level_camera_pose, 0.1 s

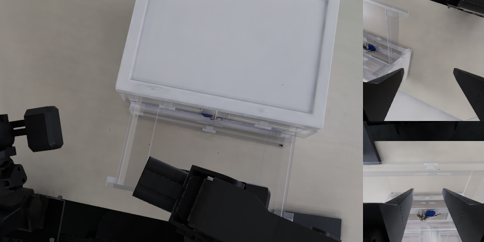R 44 704 16, 2 99 16, -98 -1 20, 48. L -247 647 109, 26 93 24, -95 29 -8, 86. Camera 869, 0 98 19, 100 0 0
R511676254502599516402499520048 L438662277526593524405529492086

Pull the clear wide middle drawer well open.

R511679255502599514402499520048 L438662277526594524405529492086
